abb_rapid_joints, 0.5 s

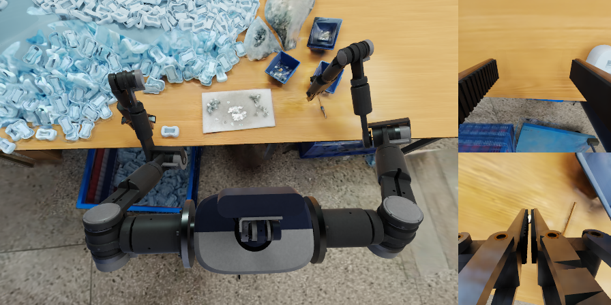R joints -35 68 68 -83 38 121 -3, 577 -334 56, 11 2 -99, 40 -92 2, 3. L joints -130 -104 88 -102 23 144 9, 456 430 42, -6 3 -100, 2 -100 -3, 75. Camera 2 58 1090, 30 -1 -95, -3 -100 0
T_ROB_R: MoveAbsJ [-35.2,68.4,68.1,-82.6,37.6,120.9,-2.6], vmax, fine, tool0;
T_ROB_R: g_MoveTo 3.1;
T_ROB_L: MoveAbsJ [-129.6,-103.9,88.2,-102.4,22.7,144.1,9.0], vmax, fine, tool0;
T_ROB_L: g_MoveTo 74.8;

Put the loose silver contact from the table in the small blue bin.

T_ROB_R: MoveAbsJ [-31.7,72.5,67.9,-79.7,34.2,114.9,-2.3], vmax, fine, tool0;
T_ROB_R: g_MoveTo 0.1;
